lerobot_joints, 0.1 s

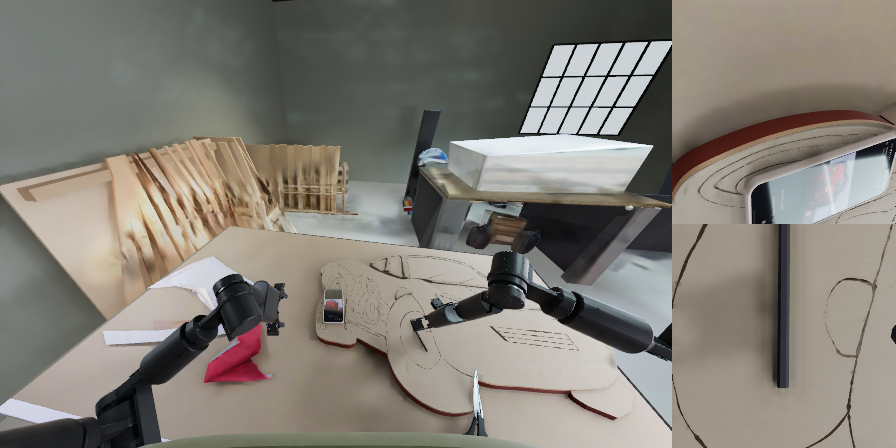R joints -29 51 24 -107 50 82 49, 548 -289 124, 45 10 -89, 20 -98 -1, 74. L joints -117 -93 144 -105 1 102 -144, 592 180 136, 50 -10 -86, 87 0 50, 76. Torso joints 382. Base. Camera 112 -1 752, 87 0 -50, 0 -100 0
{"right_j1.pos": -29.1, "right_j2.pos": 50.5, "right_j3.pos": 24.4, "right_j4.pos": -106.8, "right_j5.pos": 49.6, "right_j6.pos": 82.1, "right_j7.pos": 48.6, "right_grip.pos": 95, "left_j1.pos": -117.3, "left_j2.pos": -93.2, "left_j3.pos": 144.2, "left_j4.pos": -105.5, "left_j5.pos": 0.6, "left_j6.pos": 101.7, "left_j7.pos": -143.7, "left_grip.pos": 97, "t1.pos": 382.5, "forward.pos": 0.0, "left.pos": 0.0, "turn_left.pos": 0.0}

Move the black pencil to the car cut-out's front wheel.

{"right_j1.pos": -26.3, "right_j2.pos": 49.4, "right_j3.pos": 25.1, "right_j4.pos": -111.1, "right_j5.pos": 52.4, "right_j6.pos": 86.5, "right_j7.pos": 50.6, "right_grip.pos": 100, "left_j1.pos": -117.3, "left_j2.pos": -93.2, "left_j3.pos": 144.2, "left_j4.pos": -105.5, "left_j5.pos": 0.6, "left_j6.pos": 101.7, "left_j7.pos": -143.7, "left_grip.pos": 100, "t1.pos": 382.5, "forward.pos": 0.0, "left.pos": 0.0, "turn_left.pos": 0.0}
